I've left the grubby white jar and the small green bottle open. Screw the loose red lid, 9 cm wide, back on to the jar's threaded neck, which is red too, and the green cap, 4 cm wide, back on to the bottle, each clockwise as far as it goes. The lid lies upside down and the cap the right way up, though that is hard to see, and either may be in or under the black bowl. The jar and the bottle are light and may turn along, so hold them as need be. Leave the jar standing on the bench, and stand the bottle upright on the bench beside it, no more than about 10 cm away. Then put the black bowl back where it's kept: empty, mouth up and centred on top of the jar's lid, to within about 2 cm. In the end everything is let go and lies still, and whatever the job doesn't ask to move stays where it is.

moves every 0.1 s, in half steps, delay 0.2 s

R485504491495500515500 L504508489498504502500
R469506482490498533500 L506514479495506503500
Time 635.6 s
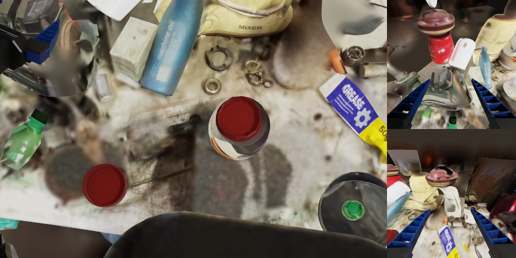C576 R593667320488527595599503512102e575658192 L434670342531557576592500462102e423663234

R450508473485498550500 L508524465491510506500e457488468
R441512465481498560500e511486473 L512530457488512508500e444482461
R438512462480498564500e514484468 L514540446486514510500
R438516460479496563500 L517542440486516510500
R434516462479496563500 L517542438486518510500e452476459
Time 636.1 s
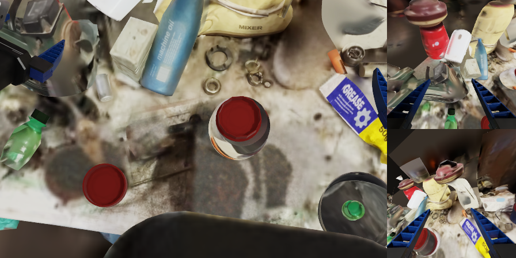C576 R579669312471531591584553509102e574656188 L437677331534566567588502453102e416661228

R438518462479498563500 L517542440486518510500e442470459
R436518462480498566500e496490475 L515544438484518511500
R438518462480498566500e499488473 L517542438484518511500
R438522460477496563500 L517542438486518510500e460470473
R436518462476496565500 L517542438486516510500e452462473
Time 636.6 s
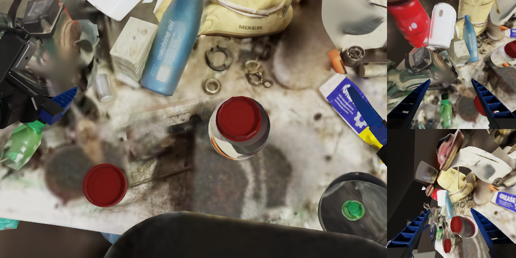C576 R562672302451523584538592497102e573655183 L442688316538577552579503439102e407656220

R438516462472496564500 L514544435484516511500
R438516460467494561500e507488481 L517542438486518510500
R440514461463490556500e522482482 L515542440486518510500e465468490
R440518459460488554500 L515542438484516511500e456460496
R442514459460488554500 L518542436483516513500
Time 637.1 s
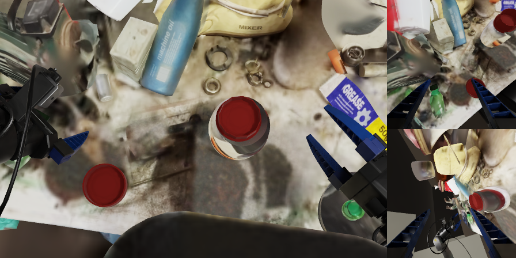C576 R548675293438515577488595472102e571653179 L445697302537585538570501429102e401651216

R442512459460488556500 L519542438483516513500
R442512459460488554500 L520544443480514519500e480486535
R440512459460488554500e509496497 L524542447479510525500e482490558
R442512459460488556500e506498499 L527538454481508529500
R442516459460488554500 L530536459479506529500
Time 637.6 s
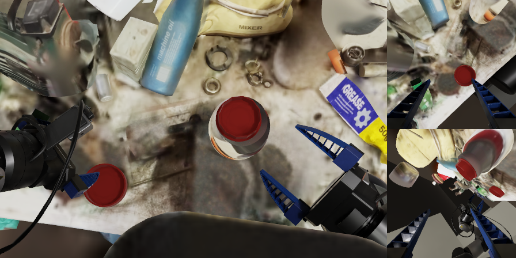C576 R531677282424504565449557436102e572652178 L450710285523596517562499422102e395645226

R442512461460488554500 L532530469481504525500e480458643
R440510463460488556500 L517528475485506528500e491444653
R451508469468490545500 L513522482488506522500
R462508475475492536500e509502508 L510516488491506517500
R480502488486496520500e515498505 L503508494496502509500
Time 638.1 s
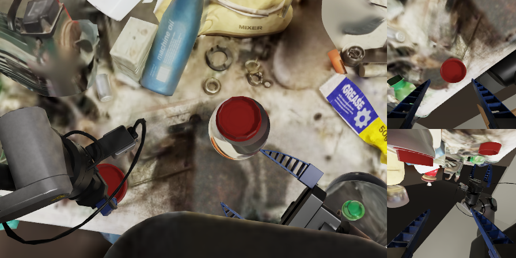C576 R518680273420488558441506420102e571653178 L457717278503600501561499421102e395640249

R491508492495496503500
L496500501
hold
hold
hold
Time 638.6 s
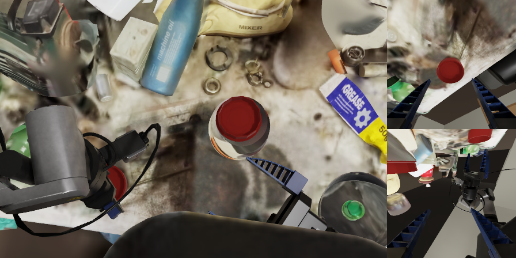C576 R516680272419486557442500418102e572653179 L456718277500600500561501421102e397638257

hold
L500520502
L499540504
L502544500e506498511
L503540496e505492519
L500534502
L500532500
L504530499
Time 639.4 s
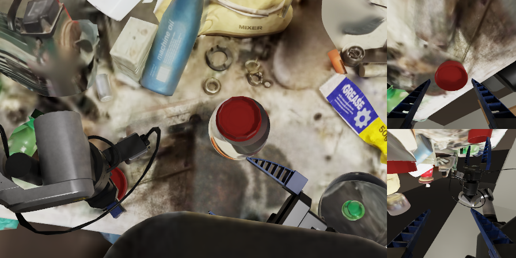C576 R516680272419486557442500418102e572653179 L456727278499600500561501421102e398639258

L503532496e508498512
L502520498498500498460e503494515
L500504500500502500460
L502498502500502500460
L504500501500500500460
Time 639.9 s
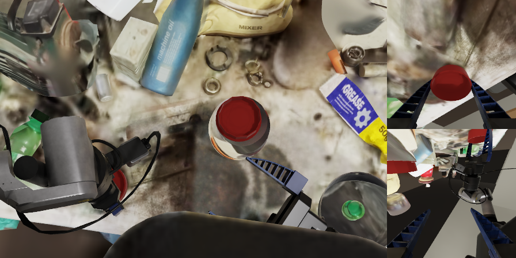C576 R516680272419486557442500418102e572653179 L456733278500600500561500421085e399639259

L502500500500500500460
L502500498500500498460
hold
hold
hold
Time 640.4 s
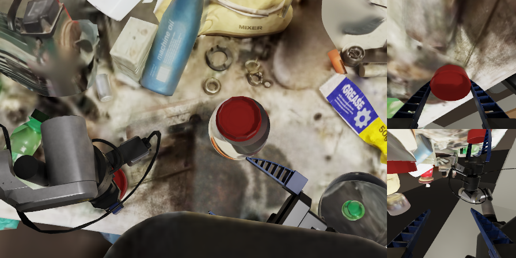C576 R516680272419486557442500418102e572653179 L456733278500600500561500421085e398638260

hold
L517472505505506493490
L532446512509510485490
L549416519516514478490
L559394523519518473490
L571388523516518477490e489456527
L573392521513514484490
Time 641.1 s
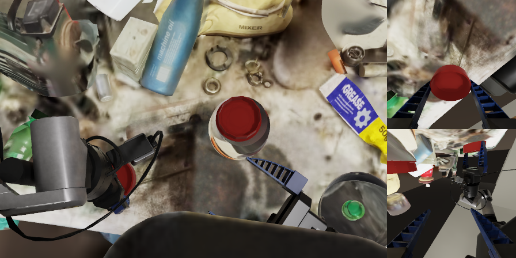C576 R516680272419486557442500418102e572653179 L466717280515598509552500415085e398634263

L585398515502508500490
L592404508494502513490
L606404511491500519490e653406653
L599410512490498525490e671360636
L583422515492500523490e649374586
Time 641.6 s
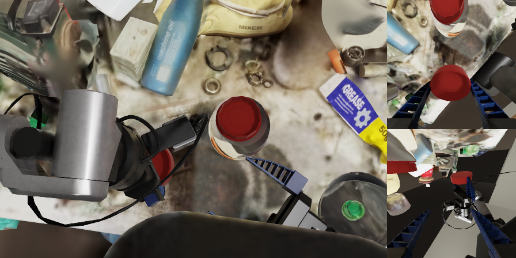C576 R516680272419486557442500418102e572653179 L487692282513599505549498413085e413624280

L569436514495500517490
L533468506498498510490
L512490502e520478504
Le504488501
hold
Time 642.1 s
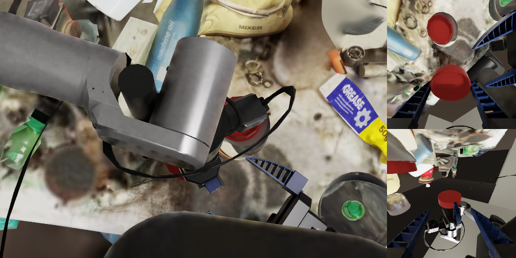C576 R516680272419486557442500418102e572653179 L501680283500600500550500414085e438605295

hold
hold
R481498513
R464494528
R451488538
R446486541502502500500e502512523
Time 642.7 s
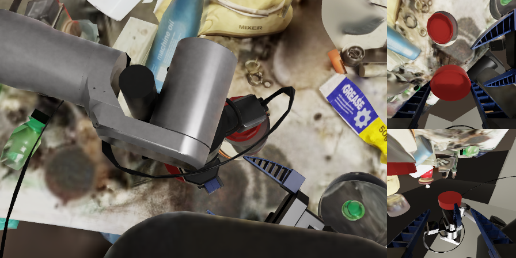C576 R512681275419487557442500418102e572654181 L500680284500600500550500414085e438604295

R451486536e510508522
R457488525
R463490524
R463490526
R477492516500500502460e507504516
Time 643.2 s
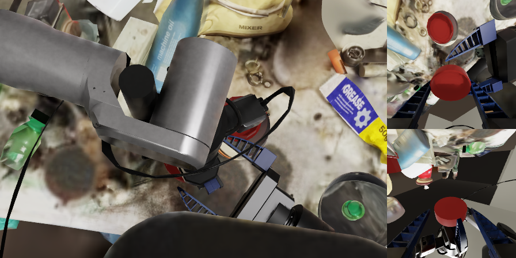C576 R501679283420487558442501419102e571656186 L500680284500600500550500414085e438604295

R491494504500500502460e513500506
R498500498500498500460
R500500500500500500460
R500498500500500500460
R500498500500500500460
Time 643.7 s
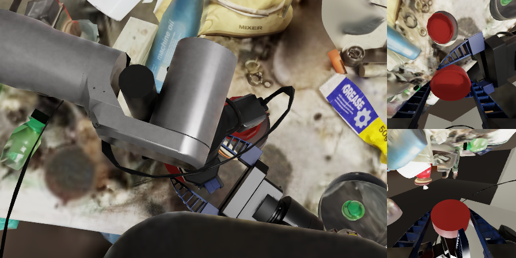C576 R499678285420486558442500419087e571657188 L500680284500600500551500414085e438604295

hold
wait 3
L500500500500500500518
L500500500500500500518
L500500500500500500515
hold
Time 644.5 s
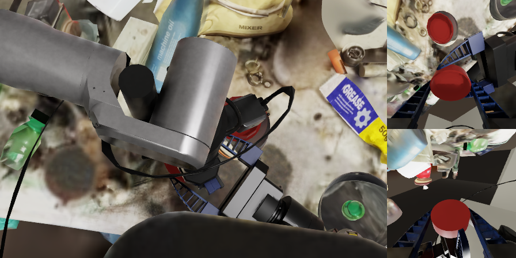C576 R499678285420486558442500419087e571657188 L500680284500600500551500414100e438604295

hold
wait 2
L500470500
L500440500
R500504500517504485490 L517426517500522500500
R500506500534506471490 L529426532500542500500e523424498
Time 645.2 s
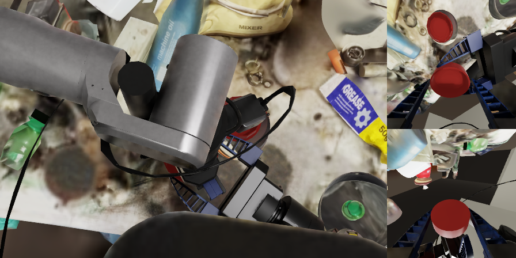C576 R499678285419487558441504419087e571657188 L500673283499600499547499412102e439599296

R504506503550508458490e500500500 L539450542502554498500
R505508505564510447490e500500500 L543476544502560498500
R509512506569508441490 L540492540500562500500
R515512509567506441490 L538494539500562500500e535478496
R517512509567506441490 L532502536500562500500e531476495
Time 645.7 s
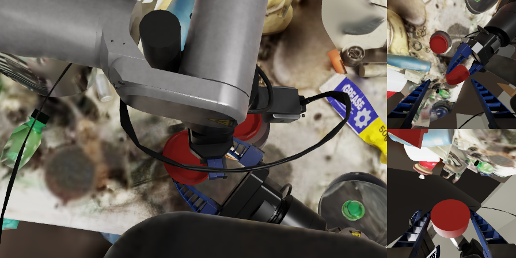C576 R500681285418493557454568443087e570657187 L510664293500600499494499400102e446590295

R517512509569506443490 L526508535502562500500
R517512509569506443490 L523516531500562500500
R517514509567506441490 L523520531500562500500
R515512509567504441490e503496494 L519524528500560500500e523498498
R515510509569502443490e507496497 L519524528500562498500e523494496
